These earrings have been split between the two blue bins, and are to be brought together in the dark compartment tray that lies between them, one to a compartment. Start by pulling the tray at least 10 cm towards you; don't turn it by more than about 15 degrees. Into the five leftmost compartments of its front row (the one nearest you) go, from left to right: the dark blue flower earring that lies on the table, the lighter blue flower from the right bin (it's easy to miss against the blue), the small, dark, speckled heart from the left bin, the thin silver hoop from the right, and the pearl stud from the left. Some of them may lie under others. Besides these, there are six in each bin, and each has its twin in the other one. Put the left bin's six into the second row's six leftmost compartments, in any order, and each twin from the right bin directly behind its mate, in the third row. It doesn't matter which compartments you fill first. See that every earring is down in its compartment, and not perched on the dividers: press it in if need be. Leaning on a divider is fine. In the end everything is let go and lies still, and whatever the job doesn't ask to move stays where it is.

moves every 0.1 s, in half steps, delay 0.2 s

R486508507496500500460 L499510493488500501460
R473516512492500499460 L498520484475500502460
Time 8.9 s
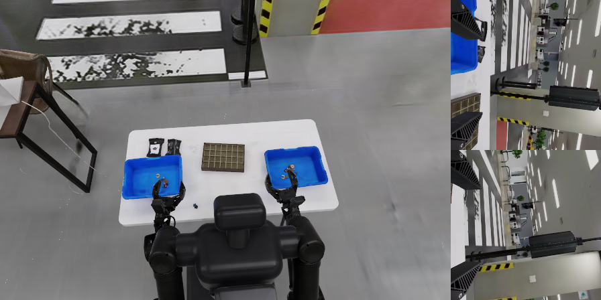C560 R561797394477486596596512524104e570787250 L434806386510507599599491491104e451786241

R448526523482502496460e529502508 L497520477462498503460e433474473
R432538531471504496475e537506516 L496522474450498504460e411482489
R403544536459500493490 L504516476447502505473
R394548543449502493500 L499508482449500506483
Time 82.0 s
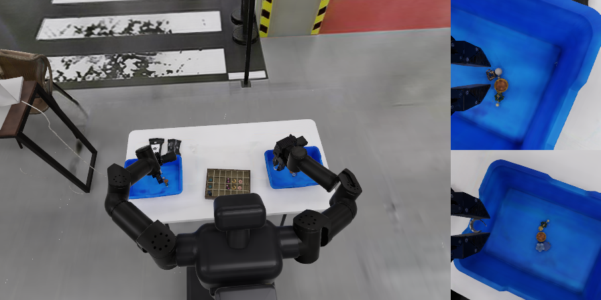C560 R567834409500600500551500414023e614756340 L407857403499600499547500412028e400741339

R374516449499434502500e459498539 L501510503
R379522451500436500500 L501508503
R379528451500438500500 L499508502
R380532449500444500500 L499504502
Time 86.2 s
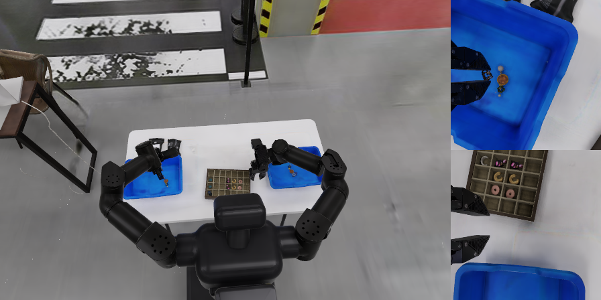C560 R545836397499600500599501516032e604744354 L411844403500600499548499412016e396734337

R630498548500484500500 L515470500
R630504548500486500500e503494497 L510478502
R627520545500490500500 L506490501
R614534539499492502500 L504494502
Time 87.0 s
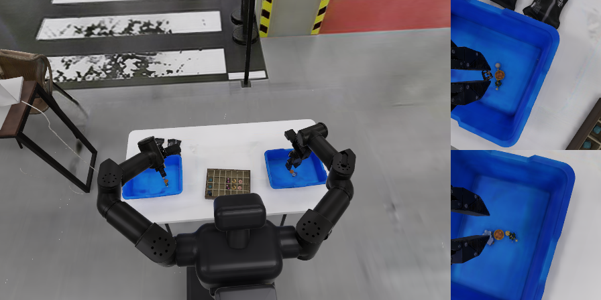C560 R594843415499600500593501537032e607740353 L415837403500600499547499412016e396730337

R500522500
R501506498
hold
hold
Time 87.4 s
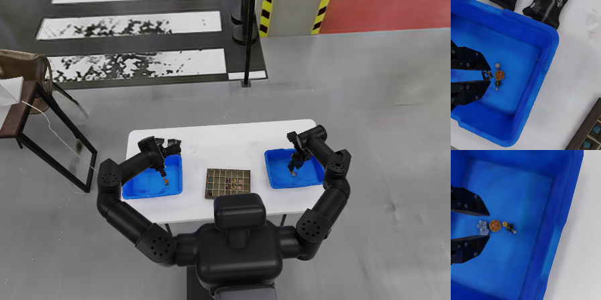C560 R597849416499600500593501537032e604742354 L415836403500600500547499412016e396730337

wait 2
R499508506 L518498495500498500500
R498516510 L533494490500496500500
R493530510 L566492483500488500500
R493538510 L587492475500480500500
R496534505 L617496468498474499500
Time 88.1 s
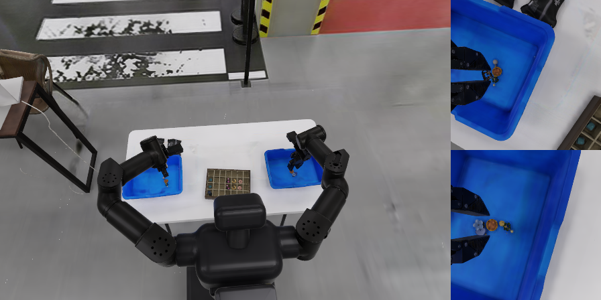C560 R597851417499600500593501537032e603743355 L420835402500600500551500414016e397731338

R500528500 L625498465498468499500
R503520499 L632506464500464496500
R501516498 L628512462500458496500
R501512498 L637522458497450497500e548550519
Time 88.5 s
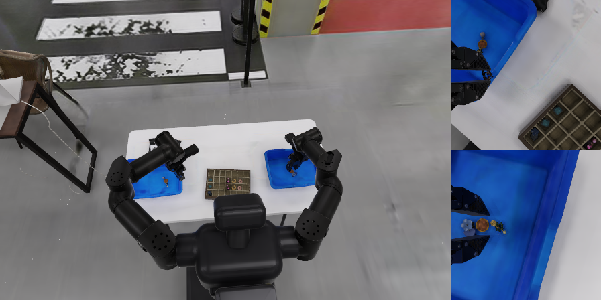C560 R596857418499600500593501536032e598747357 L442834396499600500567501426016e404738343

R498512499 L655526450496444498500e548538521
R498510499 L659536446495438502500e551544518
R498508499 L652546438491438505500e555554513
R501506498 L631550435491454505500e555556509
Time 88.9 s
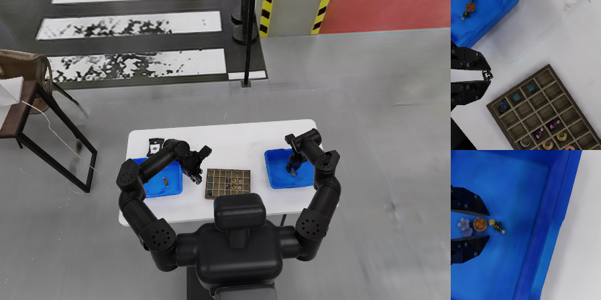C560 R596859418499600500593501536032e597748357 L465837391503600503583499444016e412748346

R498504499 L609544445495476502500
L568542475498488499500
L544548480
L511540494
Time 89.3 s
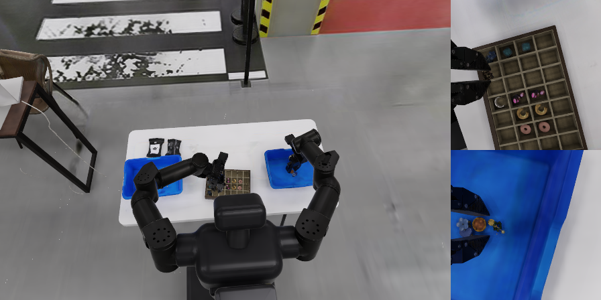C560 R596860418499600500593501536032e596748357 L490845382501600500595499470016e422757348

L504528495
L498520499
L497516497
L498510499
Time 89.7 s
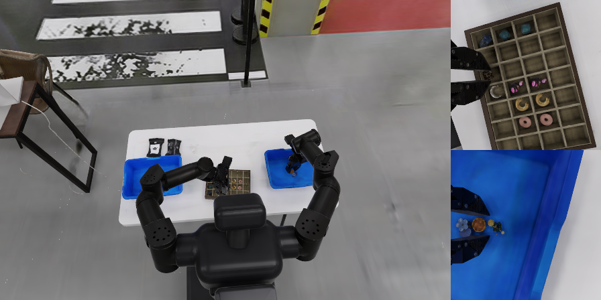C560 R596860418499600500593501537032e596748357 L494852380501600500596498470016e426760348

L498506499e502494505
L498504499
hold
hold
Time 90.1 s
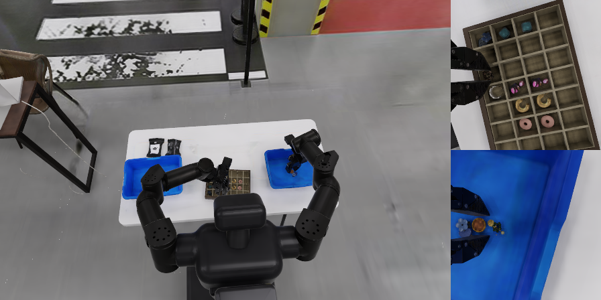C560 R596860418499600500593501537032e596748357 L494853380501600499596498471016e426761348

hold
R500500500501498498483 L500502500499500502517
R500500500501498498483 L500502500499500502517
R498500499500500500488 L497500501502500501513
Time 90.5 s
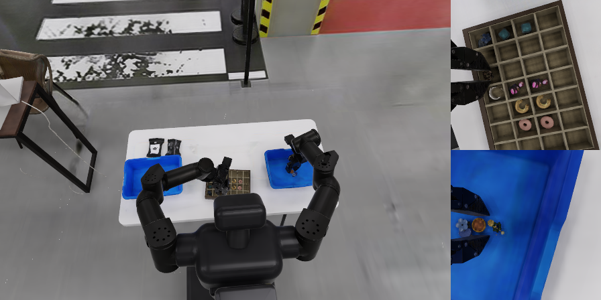C560 R596860418500600500593500537030e596748357 L494853380501600499596499471017e426760348

R501500498500500500493 L497500501502500501505
R501500498500500500493
R501500498500500500493
hold
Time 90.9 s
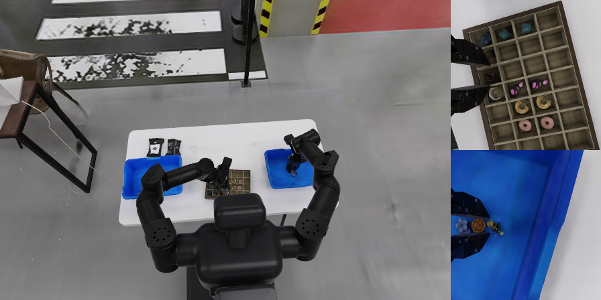C560 R596860418500600500593500537023e596748357 L494853380501600500596499471031e426760348

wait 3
L498482499
L496464500
R500492500 L466450513501494498500
R500482500 L434446521501490498500
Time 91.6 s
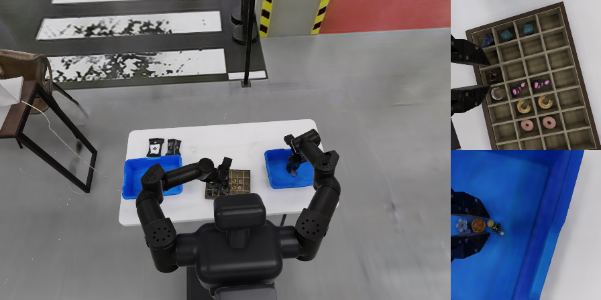C560 R596860418500600500593500537023e597748357 L493851379500600499596500471032e425759348

R498462504 L399452530502482501500
R496448505 L388456531500476500500
R489440500 L379460532500472500500
R482436492 L380462534503470499500
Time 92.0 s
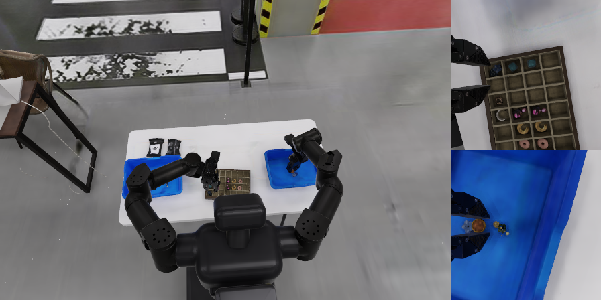C560 R596856417500600499593500537023e599746356 L477842383500600499598500481032e413754345

R476438490 L379470532503468499500
R474442489 L376478533500468500500
R477450488 L374488534500468500500
R482458492 L373494536502470501500
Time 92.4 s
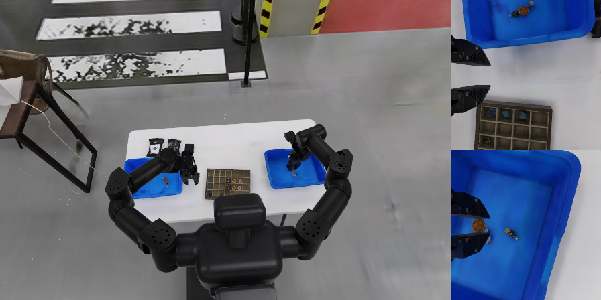C560 R593845414500600499593500537023e606741354 L452836390500600499600500503032e400747336

R486470496 L376514533502474501500
R491478500 L382528531502478501500
R497486503 L412548520500486500500
R498492504e501480503 L442564512500492500500
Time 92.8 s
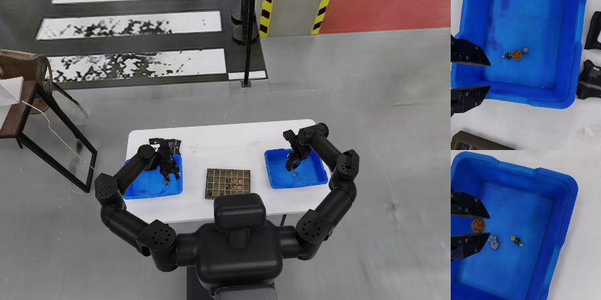C560 R590838411500600499593500537023e610738352 L426837396500600500597500523032e395745332

R500496504e500478504 L477556503
R507496505 L490540498
R502496505 L500518500
R499496506 L501506498
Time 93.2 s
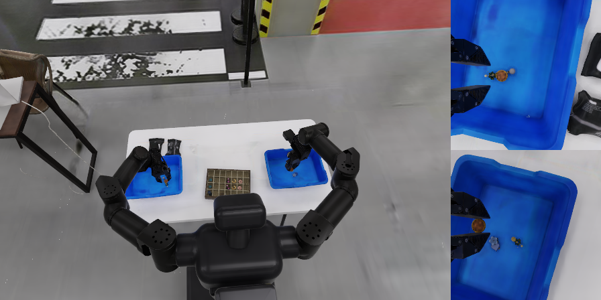C560 R589837410500600499593500537023e610736352 L416848399500600501596500528032e397747333

hold
hold
hold
hold
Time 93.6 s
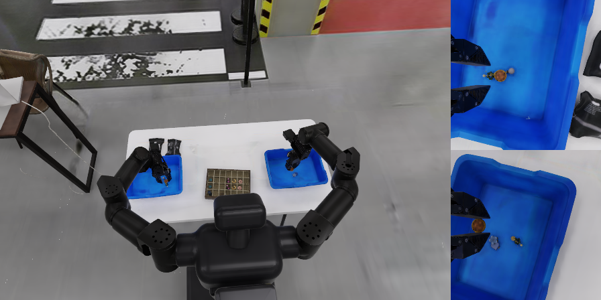C560 R590837411500600500593500537023e610735352 L416849399500600500596500528032e397748334

hold
hold
R481498498 L498508504
R461494498500502500490 L498516510
R427492496500504500490 L495526511
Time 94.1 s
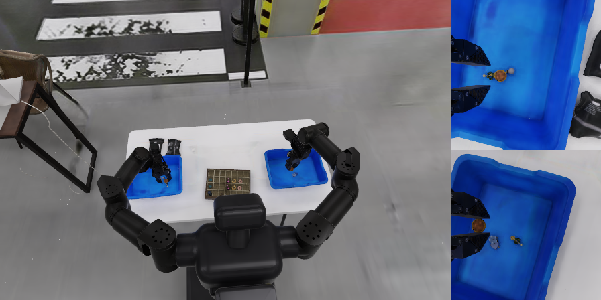C560 R589836411500600500593500537023e610735352 L416850399500600500596499528032e398749334

R403492492500506500490 L493534510
R381496493500510500490 L494532504
R371500491500512500490 L496526500
R368508488500512500490 L496518498
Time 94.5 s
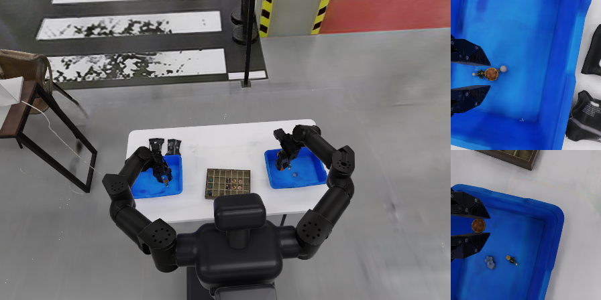C560 R573834410500600500595500532023e606737355 L416855401501600501596499528032e401750337

R370512487498512499490 L496514498
R369518486498512499490 L498512499
R369524486500512500490 L498510499
R369528484500512500490 L498510499
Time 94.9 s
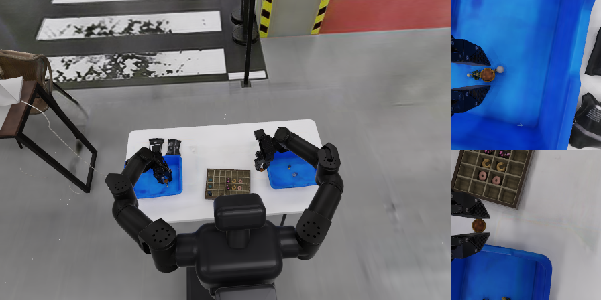C560 R545835409500600500598500521023e595741359 L415859401501600500596499528032e403752338

R369530484498514499490 L498508499
R369530486498514499490e406546509 L498504499
R370530487500512500490e399544501
R373528486499510502490
